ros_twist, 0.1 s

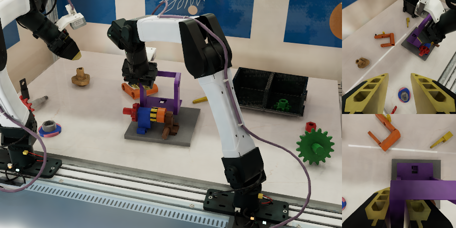R 310 60 127, 46 5 -89, 9 -100 -1, 12. L 270 252 230, 45 -49 -74, -74 -67 0, 40. Camera -816 -344 756, 82 23 -52, 27 -96 0

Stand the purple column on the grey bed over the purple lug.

right_twist: {linear: {x: 0.000, y: 0.000, z: 0.000}, angular: {x: 0.00, y: 0.02, z: 0.02}}
right_gripper: {position: 0.000}
left_twist: {linear: {x: 0.000, y: 0.000, z: 0.000}, angular: {x: 0.00, y: 0.00, z: 0.00}}
left_gripper: {position: 0.040}
